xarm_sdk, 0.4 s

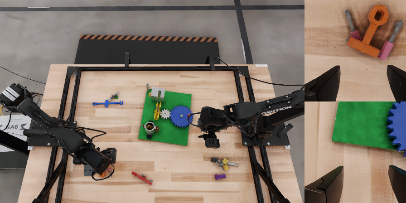R -10 -188 79, 0 46 -89, 100 0 0, 44. L -136 248 71, -7 -21 -98, 1 98 -21, 44. Camera -306 25 1042, 42 0 -91, 0 -100 -1
right.set_servo_cartesian([-10.1, -188.1, 79.2, 179.7, -27.5, 90.3])
right.set_gripper_position(470)
left.set_servo_cartesian([-135.7, 247.8, 71.4, -167.8, -3.5, 178.6])
left.set_gripper_position(468)

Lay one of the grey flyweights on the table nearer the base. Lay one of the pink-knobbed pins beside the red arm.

right.set_servo_cartesian([-108.3, -252.3, 73.2, 175.1, -6.9, 113.5])
right.set_gripper_position(476)
left.set_servo_cartesian([-165.1, 274.9, 59.6, -179.8, -4.7, 155.6])
left.set_gripper_position(478)
